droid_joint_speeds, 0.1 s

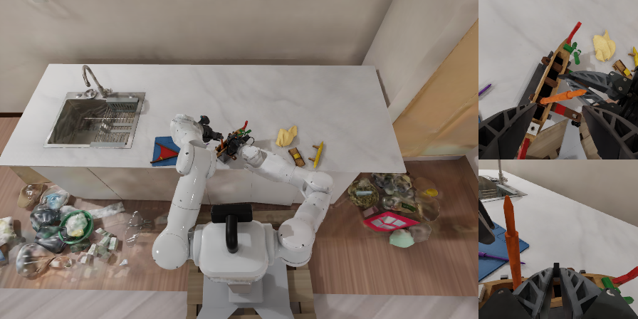R joints -20 -56 5 -91 72 19 -26, 598 28 179, 77 45 -44, 57 -81 17, 5. L joints -38 -109 118 -77 177 22 -58, 565 89 220, 30 -50 -81, -40 -84 37, 49. Camera -182 -29 1351, 48 1 -88, -2 -100 -2

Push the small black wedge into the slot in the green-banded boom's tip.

[0.36, -0.31, -0.03, 0.85, 0.18, 0.51, 0.99, 1.00, 0.35, 0.20, 0.14, 0.29, 0.07, -0.70, -0.23, 0.34]
